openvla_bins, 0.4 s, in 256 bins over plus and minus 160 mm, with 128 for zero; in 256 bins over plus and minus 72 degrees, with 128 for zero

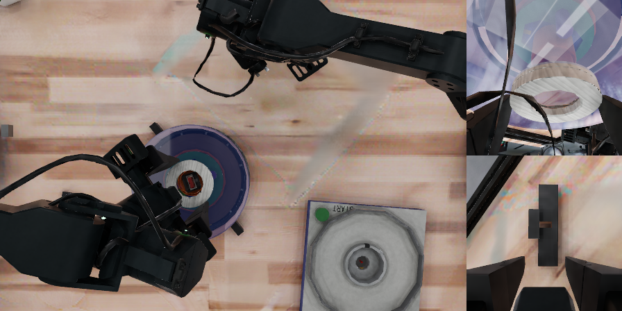R 76 -226 802, 10 -43 90, 62 74 28, 40. L -61 40 688, 41 -28 87, -56 -83 -1, 66. Camera 856, 0 0 -100

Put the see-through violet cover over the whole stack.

128 128 128 128 128 128 126 128 128 134 128 128 128 80
